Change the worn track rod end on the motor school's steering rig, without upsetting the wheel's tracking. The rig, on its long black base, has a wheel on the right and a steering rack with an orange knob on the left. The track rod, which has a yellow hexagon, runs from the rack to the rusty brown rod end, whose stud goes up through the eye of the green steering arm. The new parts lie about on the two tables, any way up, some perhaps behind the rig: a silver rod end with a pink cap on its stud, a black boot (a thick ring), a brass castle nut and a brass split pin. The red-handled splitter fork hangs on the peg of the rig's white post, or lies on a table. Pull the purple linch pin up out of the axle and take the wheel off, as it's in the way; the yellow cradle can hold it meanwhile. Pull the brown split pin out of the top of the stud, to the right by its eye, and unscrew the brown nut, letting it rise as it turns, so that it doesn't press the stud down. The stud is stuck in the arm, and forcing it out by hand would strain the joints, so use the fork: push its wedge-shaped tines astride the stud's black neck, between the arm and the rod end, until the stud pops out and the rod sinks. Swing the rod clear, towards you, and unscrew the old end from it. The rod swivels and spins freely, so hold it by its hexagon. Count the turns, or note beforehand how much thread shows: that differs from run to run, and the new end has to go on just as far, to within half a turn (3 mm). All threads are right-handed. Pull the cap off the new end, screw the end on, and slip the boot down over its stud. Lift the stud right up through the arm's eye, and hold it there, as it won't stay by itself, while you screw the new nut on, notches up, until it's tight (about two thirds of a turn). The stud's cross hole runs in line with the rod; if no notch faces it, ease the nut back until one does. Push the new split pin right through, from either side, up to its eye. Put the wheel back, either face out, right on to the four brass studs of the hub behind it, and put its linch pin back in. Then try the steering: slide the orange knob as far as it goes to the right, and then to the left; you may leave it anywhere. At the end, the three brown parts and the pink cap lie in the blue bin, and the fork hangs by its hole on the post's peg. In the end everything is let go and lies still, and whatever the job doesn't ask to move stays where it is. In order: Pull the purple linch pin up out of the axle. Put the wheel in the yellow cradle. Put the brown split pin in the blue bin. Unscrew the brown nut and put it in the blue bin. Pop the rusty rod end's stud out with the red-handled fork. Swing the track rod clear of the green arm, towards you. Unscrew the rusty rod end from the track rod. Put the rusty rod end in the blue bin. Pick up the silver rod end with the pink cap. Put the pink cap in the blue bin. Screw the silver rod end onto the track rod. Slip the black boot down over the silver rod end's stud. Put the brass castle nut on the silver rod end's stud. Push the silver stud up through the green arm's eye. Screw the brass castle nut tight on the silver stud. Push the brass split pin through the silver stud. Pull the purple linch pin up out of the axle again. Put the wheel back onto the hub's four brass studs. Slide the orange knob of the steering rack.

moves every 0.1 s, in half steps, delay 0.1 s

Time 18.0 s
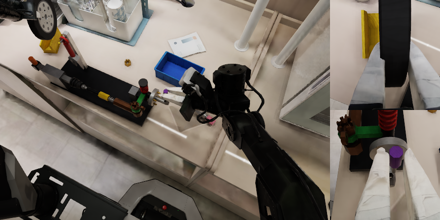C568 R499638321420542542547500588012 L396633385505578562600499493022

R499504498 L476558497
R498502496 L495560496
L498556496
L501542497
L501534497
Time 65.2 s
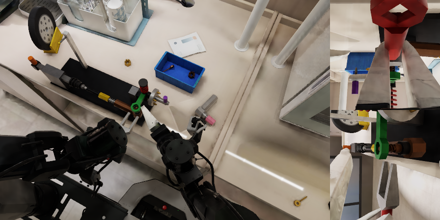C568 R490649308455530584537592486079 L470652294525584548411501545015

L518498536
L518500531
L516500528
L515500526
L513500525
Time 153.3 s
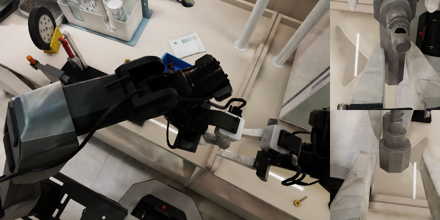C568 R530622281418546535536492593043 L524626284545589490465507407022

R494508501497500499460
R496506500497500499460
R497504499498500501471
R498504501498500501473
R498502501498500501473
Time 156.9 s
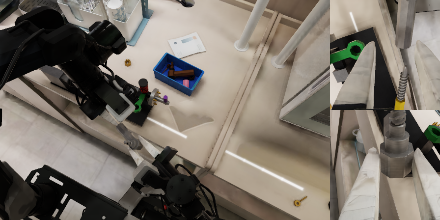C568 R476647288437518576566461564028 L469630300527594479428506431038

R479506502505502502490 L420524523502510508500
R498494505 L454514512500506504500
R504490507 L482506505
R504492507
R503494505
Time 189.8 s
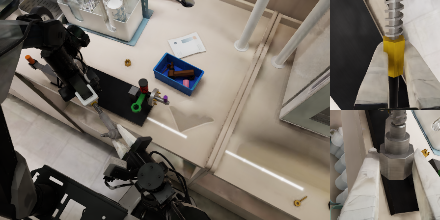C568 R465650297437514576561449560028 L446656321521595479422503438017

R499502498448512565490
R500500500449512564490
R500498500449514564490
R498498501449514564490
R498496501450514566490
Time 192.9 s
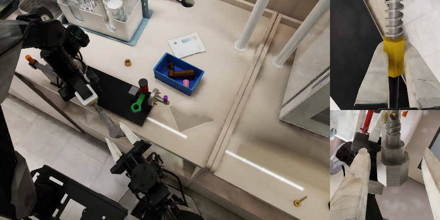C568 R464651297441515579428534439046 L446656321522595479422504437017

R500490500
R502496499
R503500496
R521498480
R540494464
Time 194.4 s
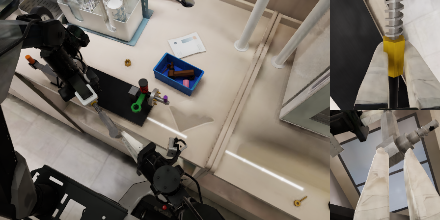C568 R471651294430513571497598480000 L446656321522595479422504437017

R510514506563476439500
R511510508564476441500
R513508507567478441500
R513510507568478443500
R512510505569478445500
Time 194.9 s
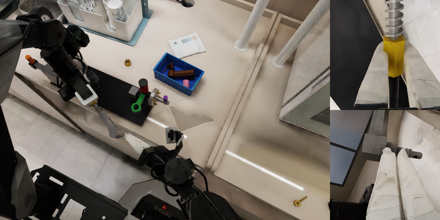C568 R474653294424513563548577542000 L446656321521595479422504437017

R514510506569480447500
R515510503572480448500
R515510503572478448500
R513508504556484460500
R510504506539488471500
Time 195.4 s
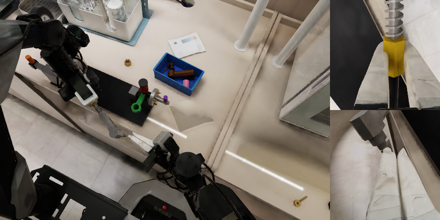C568 R477654295419512557558511580000 L446656321521595479422503437017

R503506501520494486500
hold
hold
hold
hold
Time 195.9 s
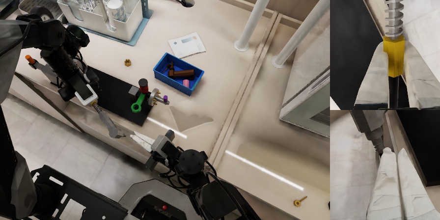C568 R477654295418512556556500583000 L446656321521595479422503437017

hold
hold
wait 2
R494498505
R488498511
R477496525
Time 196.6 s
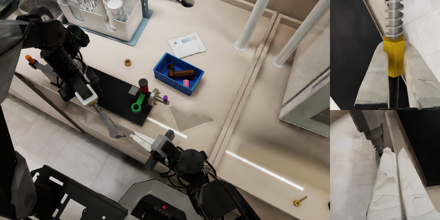C568 R477654297418512556557500582000 L446656321521595479422503437017

R471498535500498500500
R472496530
R480496522
R484510504
R487526491
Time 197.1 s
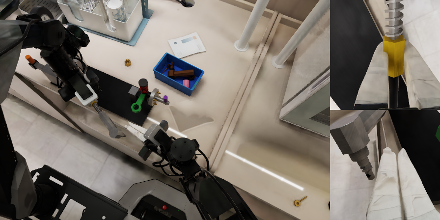C568 R472654303418512556557500583000 L446656321521595479422503437017

R474538475
R462540465
R449522456
R443506455
R445480458
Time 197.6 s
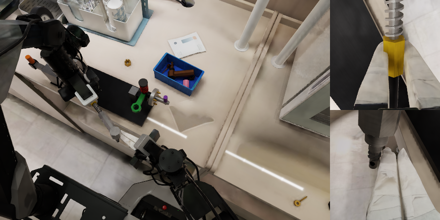C568 R464661296419512557557500582000 L446656321521595479422503437017

R448462464
R462438479
R473430491
R494426510
R509426522
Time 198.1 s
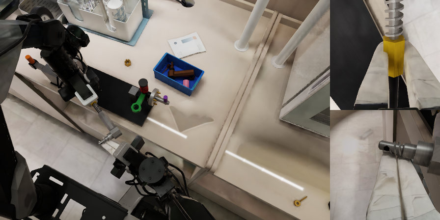C568 R455650291417513555555501583000 L446656321521595479422503437017

R519440529
R523456527
R514480515
R506492508
hold
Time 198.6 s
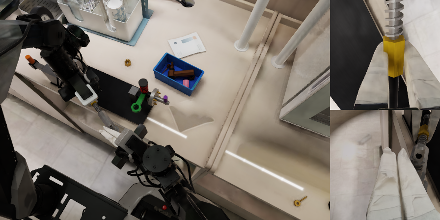C568 R458641295418512556556501583000 L446656321521595479422503437017

hold
hold
hold
R512494510499498498500
R522488520
R542494539
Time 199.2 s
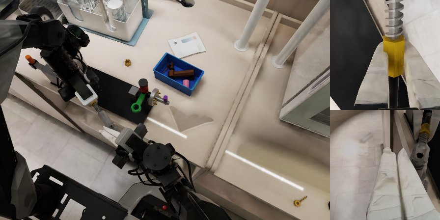C568 R460641296417514554554501584000 L446656321521595479422503437017

R555506546
R555534542
R549556531
R528574511
R509576495
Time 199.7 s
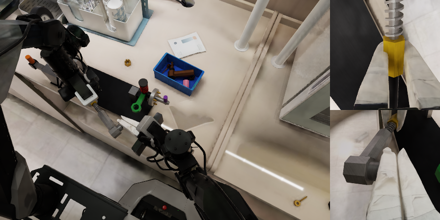C568 R470647305417512555555500583000 L446656321521595479422503437017

R489574479
R475572468
R455548456
R444530452
R442504451
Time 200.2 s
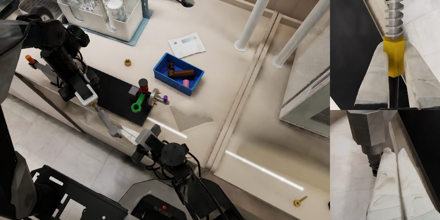C568 R465659299418512556557500582000 L446656321521595479422503437017

R442476456
R452446473
R463424485
R488422506
R505418522
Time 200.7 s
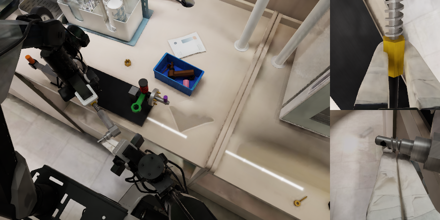C568 R454650292417514554555500584000 L446656321521595479422503438017

R528432537
R544446547
R556480552
R559504551
R554538540
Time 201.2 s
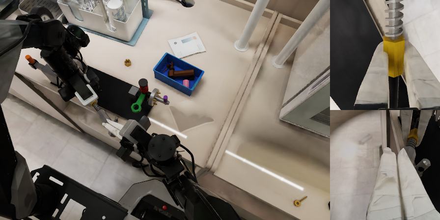C568 R463640301417512554554500584000 L446656321521595479422503437017

R548558529
R529574512
R516578501
R490574480
R474570466
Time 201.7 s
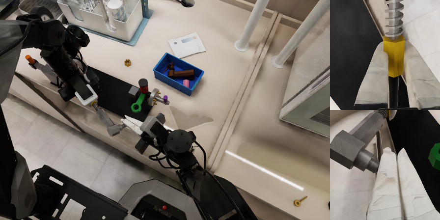C568 R471654306418512556556500583000 L446656321521595479422503437017

R451548453
R443530450
R441496454
R441472458
R452442473
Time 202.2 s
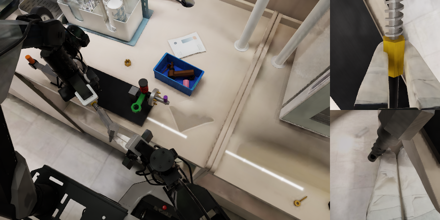C568 R458660296418514556556500583000 L446656321521595479422503437017

R462426483
R487422505
R505420522
R529434539
R543446545
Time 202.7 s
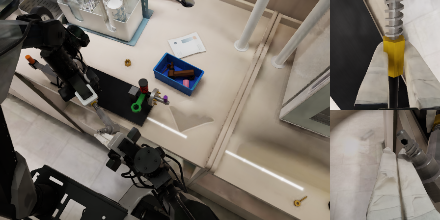C568 R455644296417513554554501584000 L446656321521595479422503437017

R555478551
R558502549
R554534540
R549558531
R530574514
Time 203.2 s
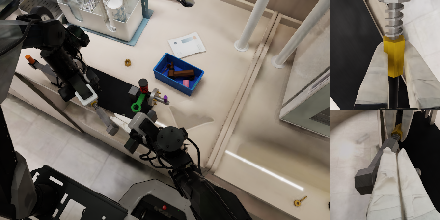C568 R467645306417512554555500584000 L446656321521595479422503437017

R517578503
R491572482
R474570466
R452548455
R443532450
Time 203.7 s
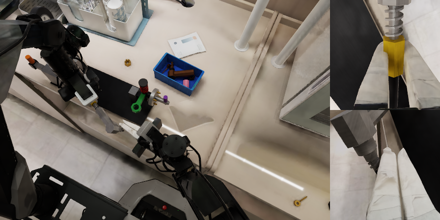C568 R466660303418513556556500583000 L446656321521595479422503437017

R441498454
R440472457
R452444471
R462426483
R487422505
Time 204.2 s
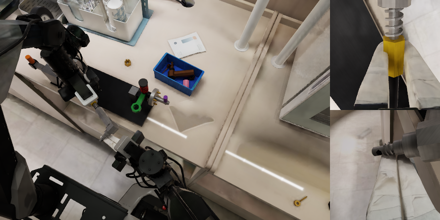C568 R453654294417514554555500584000 L446656321521595479422503437017

R504422521
R520438530
R523454528
R516478519
R506492508
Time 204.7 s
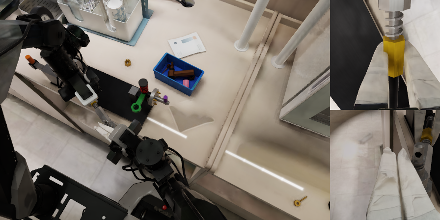C568 R455642299417513555555500583000 L446656321521595479422503437017

hold
hold
hold
R510500488
R520500478
R532496461 L502502499501498502490
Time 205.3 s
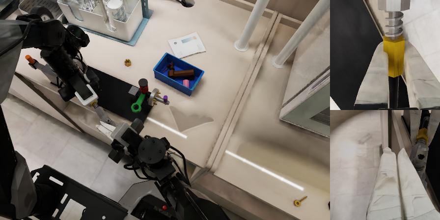C568 R457642297417513555555501583000 L446656321521595479422503437017

R540492455 L505502497504496503490
R533494468499500498540 L512510501512490510490
R523498484498502496540 L519516502517486516490
R557506484495502494540 L521518501521486519490
R596512476491504491540 L522518500522488516490
